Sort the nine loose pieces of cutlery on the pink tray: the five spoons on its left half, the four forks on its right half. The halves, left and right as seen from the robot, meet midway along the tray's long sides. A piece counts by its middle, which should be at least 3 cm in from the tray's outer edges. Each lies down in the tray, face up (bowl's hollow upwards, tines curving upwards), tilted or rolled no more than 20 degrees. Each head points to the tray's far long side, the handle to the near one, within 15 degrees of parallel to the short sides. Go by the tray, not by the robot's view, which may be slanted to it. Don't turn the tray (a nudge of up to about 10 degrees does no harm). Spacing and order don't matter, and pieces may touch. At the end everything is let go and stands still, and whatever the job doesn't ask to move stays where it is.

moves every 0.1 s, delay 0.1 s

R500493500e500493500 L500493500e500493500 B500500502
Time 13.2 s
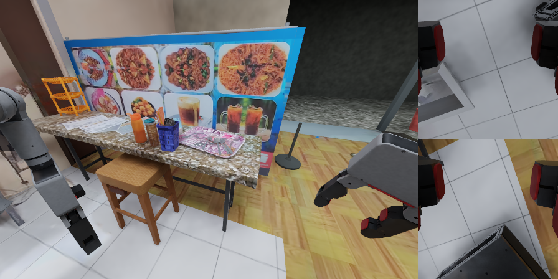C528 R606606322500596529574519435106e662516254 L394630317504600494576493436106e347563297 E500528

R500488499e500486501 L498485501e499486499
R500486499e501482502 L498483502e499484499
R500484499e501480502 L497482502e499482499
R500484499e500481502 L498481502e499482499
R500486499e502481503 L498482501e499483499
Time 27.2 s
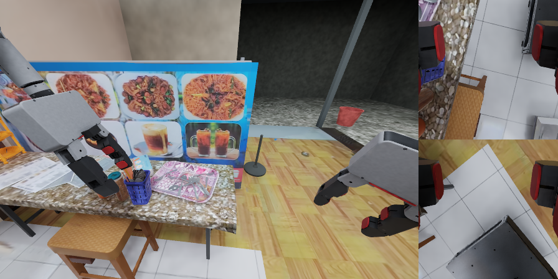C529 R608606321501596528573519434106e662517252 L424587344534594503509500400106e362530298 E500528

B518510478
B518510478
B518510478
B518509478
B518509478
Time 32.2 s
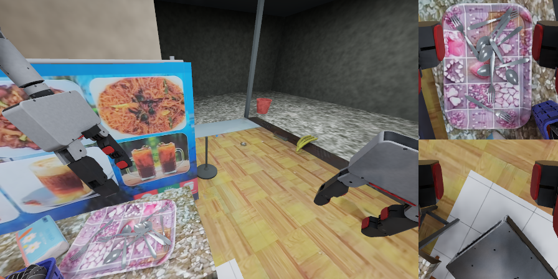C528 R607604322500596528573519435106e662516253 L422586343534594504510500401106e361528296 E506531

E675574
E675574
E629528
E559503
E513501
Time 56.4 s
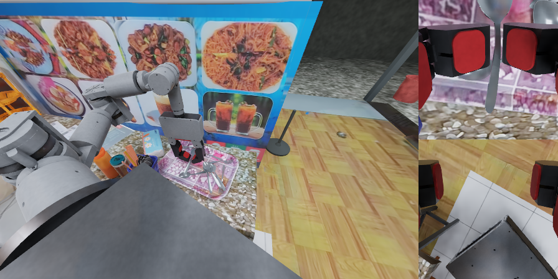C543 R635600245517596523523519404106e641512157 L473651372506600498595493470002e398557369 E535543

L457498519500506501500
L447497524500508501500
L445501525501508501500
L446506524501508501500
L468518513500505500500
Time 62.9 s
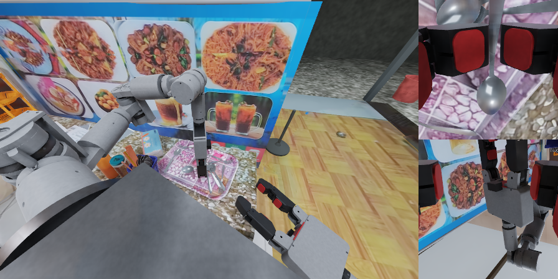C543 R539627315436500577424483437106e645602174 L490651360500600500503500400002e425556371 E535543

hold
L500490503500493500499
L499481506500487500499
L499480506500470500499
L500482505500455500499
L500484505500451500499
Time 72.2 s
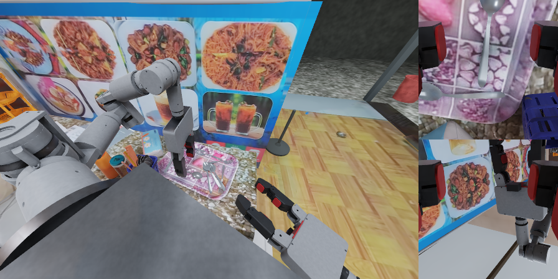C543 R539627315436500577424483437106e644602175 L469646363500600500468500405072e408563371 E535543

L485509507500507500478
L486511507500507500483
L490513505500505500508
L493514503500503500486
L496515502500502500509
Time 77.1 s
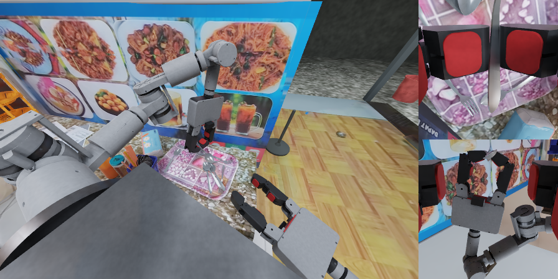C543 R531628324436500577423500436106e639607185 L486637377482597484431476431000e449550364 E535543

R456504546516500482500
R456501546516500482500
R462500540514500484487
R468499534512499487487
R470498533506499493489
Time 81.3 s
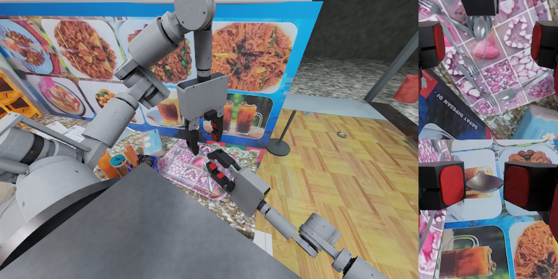C543 R501631360436500577525405521019e616606228 L496612364500600500419500441106e438536366 E535543

R500500500468500539494
R500499500469500537494
R500500499470500535494 Le496496500
R501499500471500534494 Le496495500
R501500500474500531494
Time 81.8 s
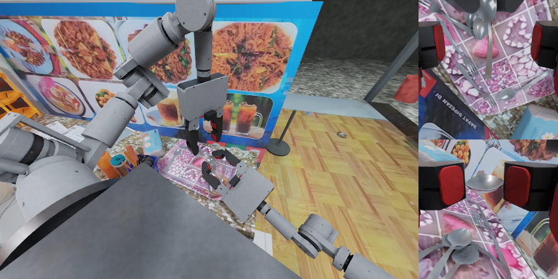C543 R501632360436500577574474562018e616601231 L495612364499600500420500440106e438536366 E535543

R501500500476500529495
R500499500487500516495
R500499500497500503495
hold
hold
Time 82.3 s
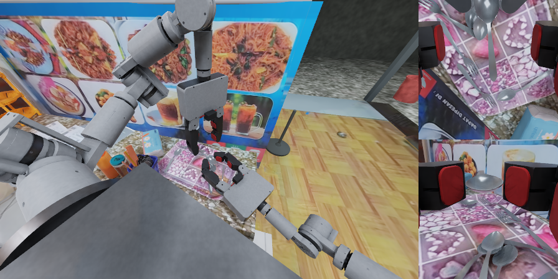C543 R501632360436500577577500564018e617600233 L495612364499600500420500440106e437537366 E535543

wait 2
L497522503500497500493
L493545505500494500493
L492539505500494500487
L493526505500494500487
L496520504500496499487
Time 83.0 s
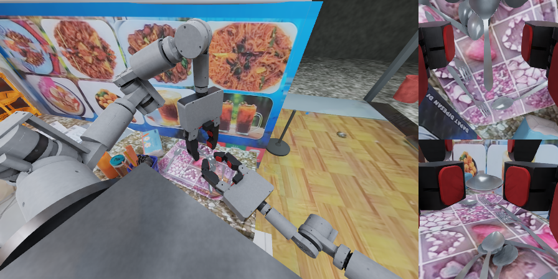C543 R501632360436500577577500564018e617600233 L493626366500600500425500434081e433545369 E535543

L498518502500498499487
L499514501500499500487
L499510501500500500487
L500507500499500500492
L500504500500500500487
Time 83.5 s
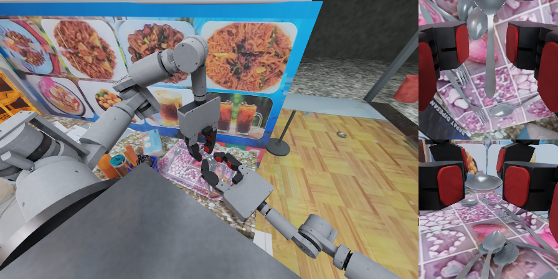C543 R500632360436500577577500564018e617600233 L492633367500600500426500433019e430549370 E535543

hold
L500501500500500500487
L500502500500500500487
L500502500500500500494
L500503500500500500490
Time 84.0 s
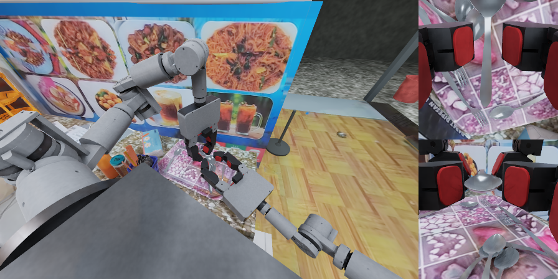C543 R500630360436500577577500564017e617599233 L492634367500600500425500433003e429550370 E535543

L500504500500499500496
L500503500
L501502500
hold
hold
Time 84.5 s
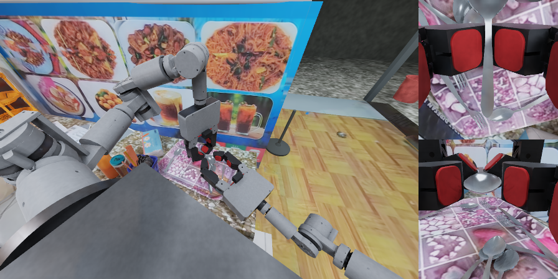C543 R500630360436499577577500564016e617599233 L491636367499600500426500433002e429551371 E535543

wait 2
R501501500500500500524
R501501499500500500524
R502501498500500500540
R503500497500500500529
R506501493500500500540
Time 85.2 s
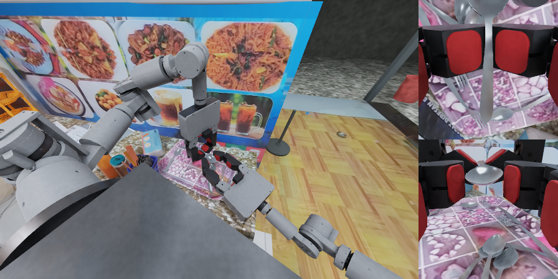C543 R502631359436500577577499564058e619600231 L492636367500600500426500432001e429552371 E535543

R509501490500500500532
R517500479500500500533 L491502503500489500500
R526500470500500500522 L482504505500478500500
R536501461500501500505 L472506508499466500500
R540500454 L465507510499458500500
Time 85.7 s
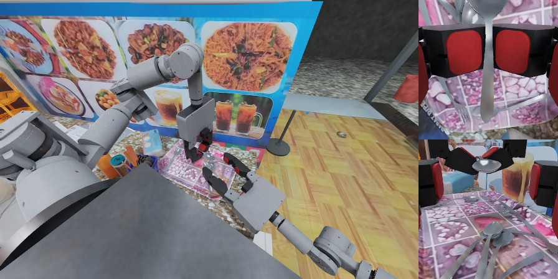C543 R514631343436499577577499564106e632597218 L483638370500600500458500409001e420553371 E535543

R547500453 L462507510500455500500
R551498453 L462507510500455501500
R554492458 L462507510500455500500
R557489462 L463507510500455500500
R558488463 L463509511500454500500
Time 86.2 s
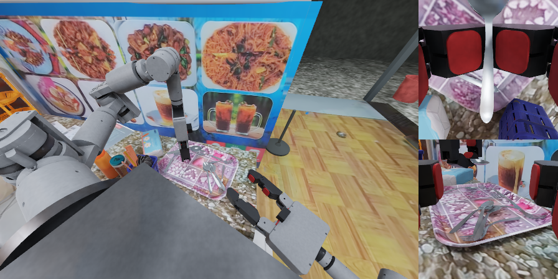C543 R539629322436500577577500564106e649588199 L465641375500600500533500406001e404557370 E535543

R557487464 L463510510500455500500
R558487464 L472520507500455500500
R557487464 L482530505500455500500
R545490471 L491532502500473500500
R533492479 L497529501500491500500
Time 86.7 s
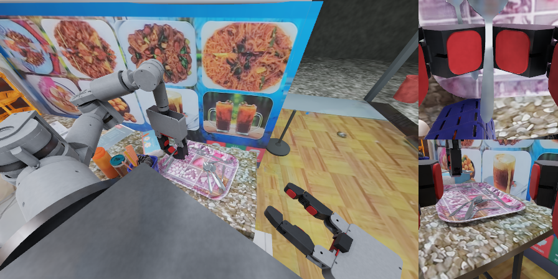C543 R567623304437500577577499563106e658570182 L453653378500600500589500454001e390561367 E535543

R517495489 L500516501
R504498497 L500504500
hold
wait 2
L500501500500500500514
L500501500500500500506
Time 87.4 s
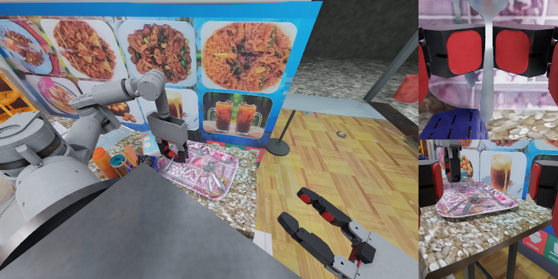C543 R571621301436499577577499564106e659566178 L453657377500600500589500455002e389564366 E535543

L500500500500500500511
L500500500500500501510
L500498500500500500527
L500496500500501500530
L500488500500500500522
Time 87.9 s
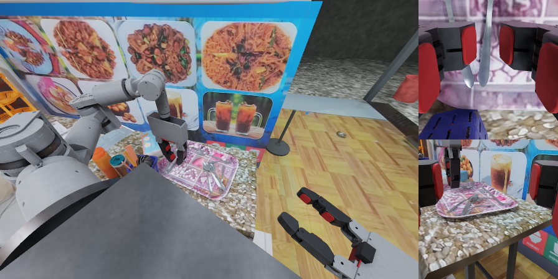C543 R571621301436499577577499564106e659566178 L452657378500600500589500455014e390563366 E535543

L500479500500500500533
L509472494500495500540
L518469488500489500540
L536483477500485500526
L552497468500483500529
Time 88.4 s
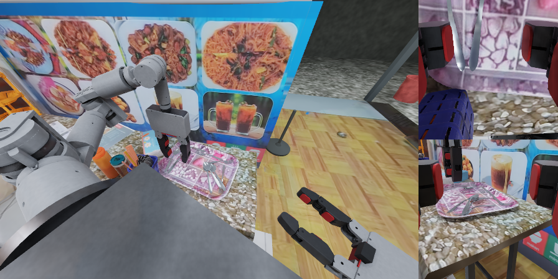C543 R571621301436499577577499564106e659566178 L461644373500600501595500469102e400558369 E535543

L558502463500483500507e558496509
L557502464500483500500e559496504
L557501464500483500500
L556502464500483500500
L545502471500486500500
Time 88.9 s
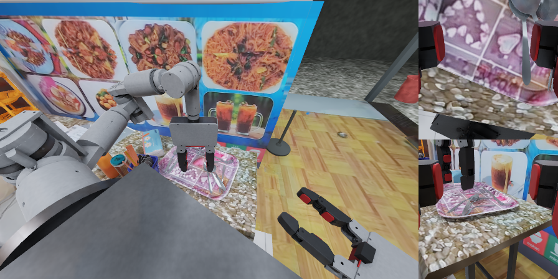C543 R571621301436499577577499564106e659566177 L491646353500600500600500502106e426554371 E535543

L533502479500490500500
L517501489500495500500
L504500497
hold
hold
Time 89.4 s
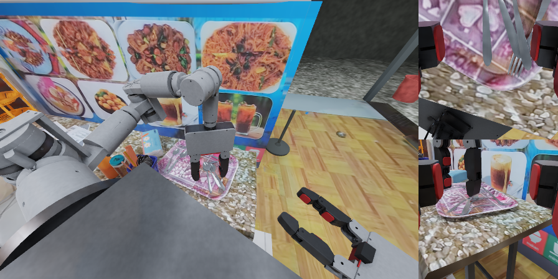C543 R571621301436499577577499564106e659566178 L500646347500600499599500511106e440552368 E535543

L493501493500503503500
L486501486499506506500
L479506478499509510500
L475511472500510513500
L485517482500507509500
L496522495500504504500
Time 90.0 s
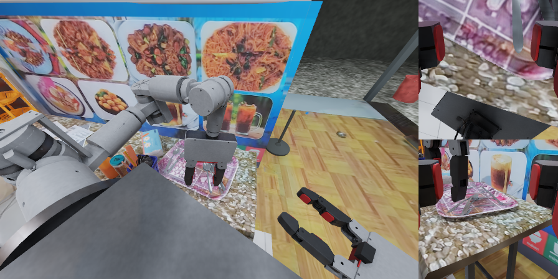C543 R571621301437499577577499563106e659566178 L491650338484599500599516497106e447552366 E535543

L499517500
L500511500
L500506500
L500503500
L494501501
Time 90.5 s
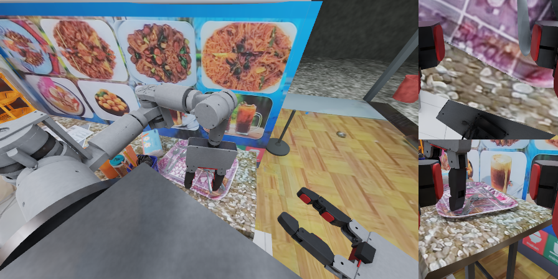C543 R571621301436499577577499564106e659566178 L490656338483598501598518496106e447555365 E535543

L488500502
L480500506
L474500510
L471500513
L471500513
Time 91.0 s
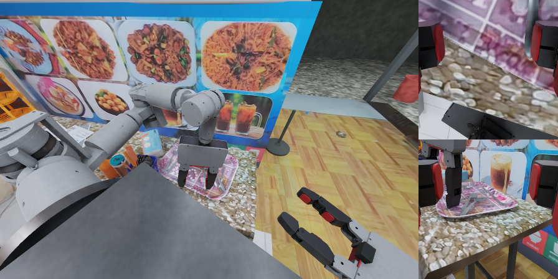C543 R571621301436499577577499564106e659566178 L480656342483598501598517496106e438557368 E535543

L472500512
L472501512
L478500509
L484500507
L498500504500497500500
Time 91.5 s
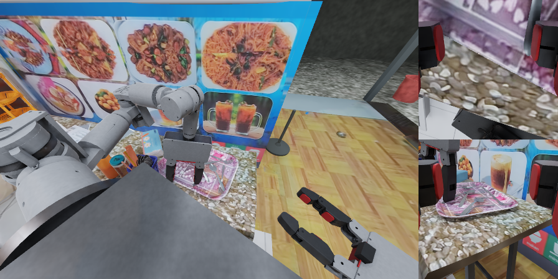C543 R571621301436499577577499564106e659566178 L467656348483598501598518496106e427558371 E535543

L510500501500495500500
L520500502500492500500
L525500505500489500500e520502497
L526500508500488500500e519501497
L525500510500487500500
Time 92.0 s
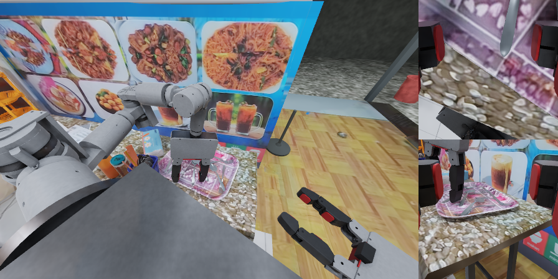C543 R571621301436499577577499564106e659566178 L477656350483598498598518512106e431558370 E535543

L518500509500490500500
L513500507500493500500
L505493503500497500500
L500486499
L499475504501490498500
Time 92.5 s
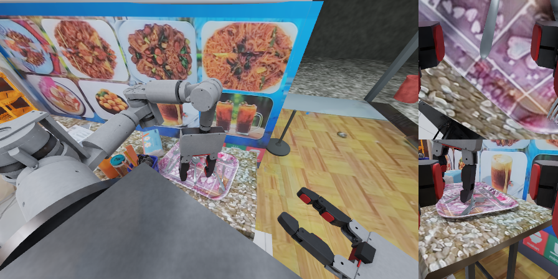C543 R571621301436499577577499564106e659566178 L482654353483598496596518523106e434556370 E535543

L500465511502480495500
L500476531504471492500
L499491549505465491500
L499498544505471493500
L499499533504478495500
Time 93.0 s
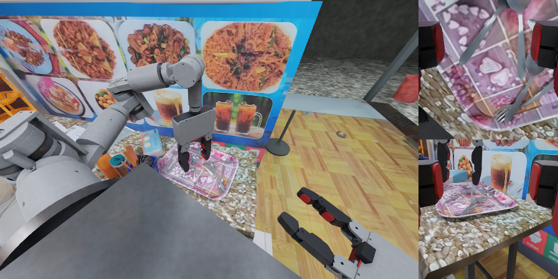C543 R571621301436499577577499564106e659566178 L482644371498600499571502570106e422552371 E535543

L500499516502489498500
L500500505
hold
hold
hold
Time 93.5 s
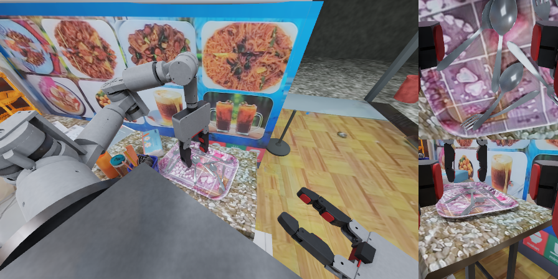C543 R571621301436499577577499564106e659566178 L482644373499600500567500575106e419553372 E535543

L508504499498502498471
L516508499497504496471
L518511499496504496479
L518512499496504496485
L513513499497503497506
L508514499498502498486
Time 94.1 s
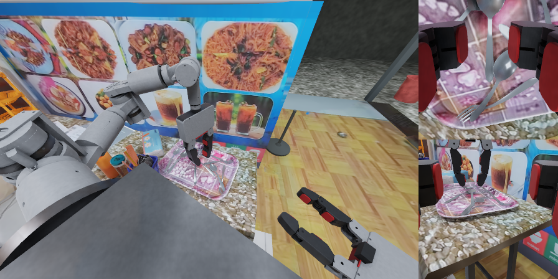C543 R571621301436499577577499564106e659566178 L491649373506600493572500570038e419556372 E535543

L505515500
L502516500500501499512
L501514500500500500494
L500513500
L500512500500500500510
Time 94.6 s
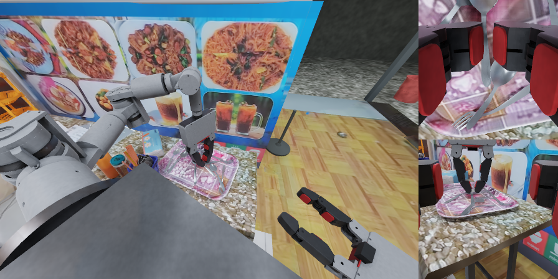C543 R571621301436499577577499564106e659566178 L492657373507599492572500569041e419560372 E535543

L500510500
L500507500
L500505500500500500510
L500503500500500500481
L500501500500500500464
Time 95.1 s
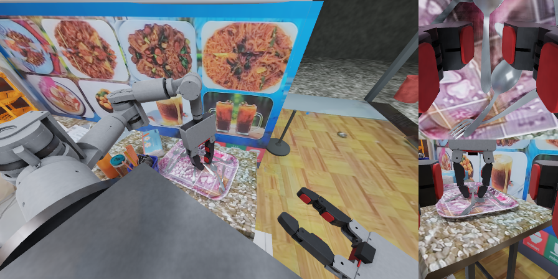C543 R571621301436499577577499564106e659566178 L492660373507599492572500569011e419562371 E535543

hold
hold
hold
hold
hold
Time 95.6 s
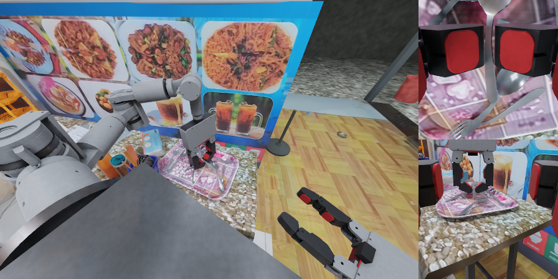C543 R571621301436499577577499564106e659566178 L492660373507599492572500569002e418561372 E535543

L500499500
L500498500
L500489500
L500481500
L489476501
L478475501
L485486501
L496496501
